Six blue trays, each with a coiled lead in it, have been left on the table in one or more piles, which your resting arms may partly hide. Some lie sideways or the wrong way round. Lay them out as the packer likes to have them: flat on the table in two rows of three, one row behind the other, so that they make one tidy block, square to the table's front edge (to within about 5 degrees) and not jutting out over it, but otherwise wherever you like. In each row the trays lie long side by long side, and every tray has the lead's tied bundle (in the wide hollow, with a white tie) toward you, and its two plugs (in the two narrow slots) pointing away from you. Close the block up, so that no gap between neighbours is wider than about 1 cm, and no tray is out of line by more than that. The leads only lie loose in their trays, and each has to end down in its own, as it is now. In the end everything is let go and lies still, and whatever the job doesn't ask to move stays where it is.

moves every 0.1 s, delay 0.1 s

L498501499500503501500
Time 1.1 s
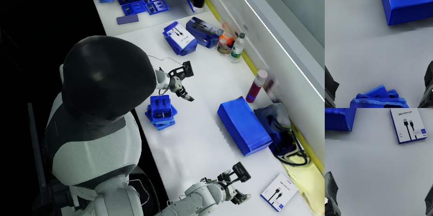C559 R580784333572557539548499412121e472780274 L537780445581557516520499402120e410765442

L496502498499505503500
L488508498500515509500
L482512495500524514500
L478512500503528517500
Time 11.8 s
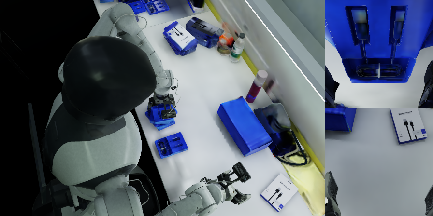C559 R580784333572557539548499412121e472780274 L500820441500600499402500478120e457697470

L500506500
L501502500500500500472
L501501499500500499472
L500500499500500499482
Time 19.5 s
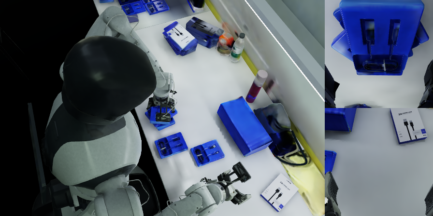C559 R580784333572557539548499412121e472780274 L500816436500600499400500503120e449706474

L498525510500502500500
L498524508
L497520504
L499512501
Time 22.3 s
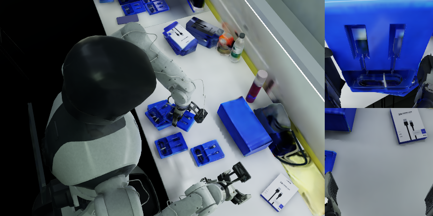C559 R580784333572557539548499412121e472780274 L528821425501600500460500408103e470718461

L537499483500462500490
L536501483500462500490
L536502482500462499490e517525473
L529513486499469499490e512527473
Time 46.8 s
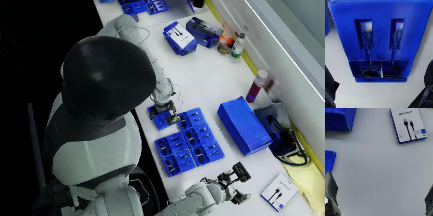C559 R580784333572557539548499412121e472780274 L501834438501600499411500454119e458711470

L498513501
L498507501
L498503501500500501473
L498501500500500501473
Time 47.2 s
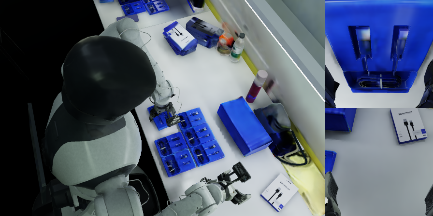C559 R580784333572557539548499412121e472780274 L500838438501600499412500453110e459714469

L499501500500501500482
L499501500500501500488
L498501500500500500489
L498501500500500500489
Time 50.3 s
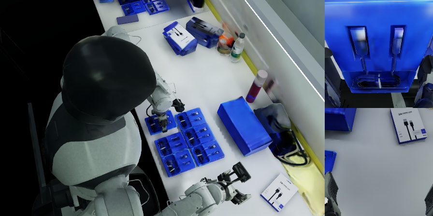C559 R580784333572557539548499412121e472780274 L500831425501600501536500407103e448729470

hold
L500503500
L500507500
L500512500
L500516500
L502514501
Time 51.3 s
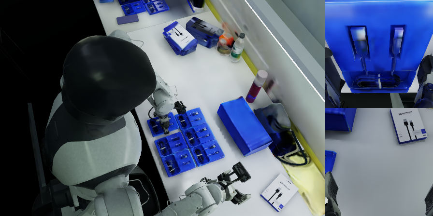C559 R580784333572557539548499412121e472780274 L502838425502600500536500407103e451732468

L499502501
L499502501499500500514
L499501501498500500508
L498497501491500497500e487491508
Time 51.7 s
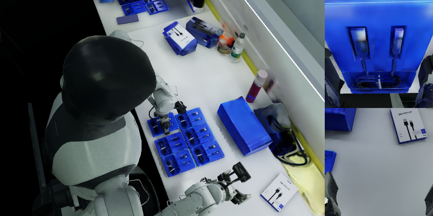C559 R580784333572557539548499412121e472780274 L502838425502600499536498407112e449731469

L499493501484500494500e476488513
L501494499490500496500
L503497493496499499500
L505499483
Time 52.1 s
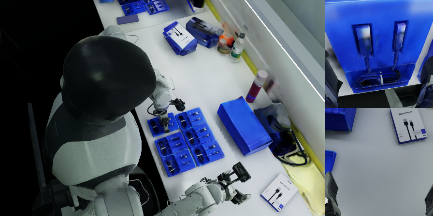C559 R580784333572557539548499412121e472780274 L503836423507599485536483408111e445729471

L506500482
L504500486
L503500492
L501496497
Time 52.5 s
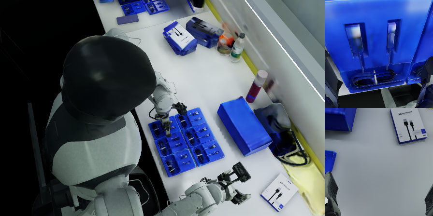C559 R580784333572557539548499412121e472780274 L505836418507598484536483408111e447730470

L500493499
L503475499500501499500
L505459500501500498500
L526450496505500493510
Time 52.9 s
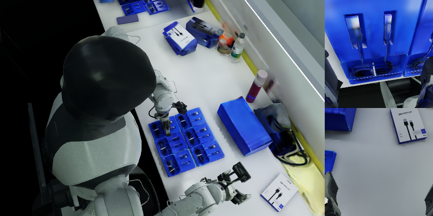C559 R580784333572557539548499412121e472780274 L505828418507599485536483408111e449727470

L541450494509500490510
L559448488512501486506
L567448488514500484500
L563448490513500485500
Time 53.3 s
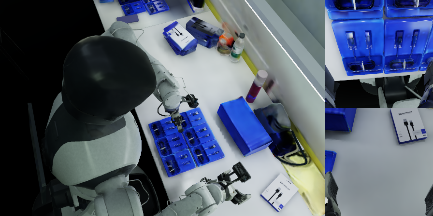C559 R580784333572557539548499412121e472780274 L522811415521598498536490407119e457718468

L560445501516499486500e553417463
L542447504512500490500e527436472
L520454503506501494500
L506474502
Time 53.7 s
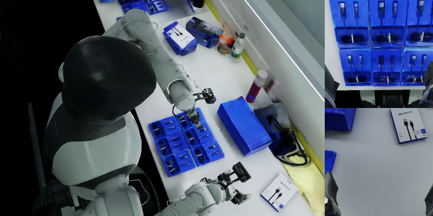C559 R580784333572557539548499412121e472780274 L541789414535593514537500407119e474692458

L502487500
L499497500e501486494
Le502488494
hold
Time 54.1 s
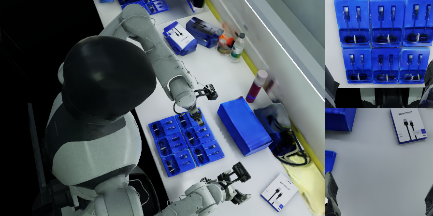C559 R580784333572557539548499412121e472780274 L541785413536592514536500407119e474687456

hold
hold
hold
hold
hold
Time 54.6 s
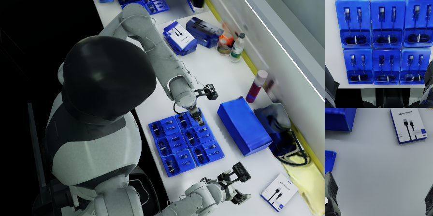C559 R580784333572557539548499412121e472780274 L542785414536592514536500407119e474686456

hold
hold
hold
hold
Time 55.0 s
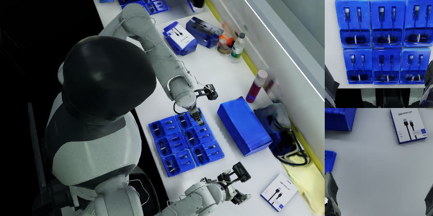C559 R580784333572557539548499412121e472780274 L542785414536592514536500407119e474686456

hold
hold
hold
hold
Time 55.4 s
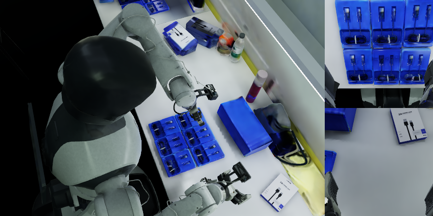C559 R580784333572557539548499412121e472780274 L542785413536592514536500407119e474686456

done
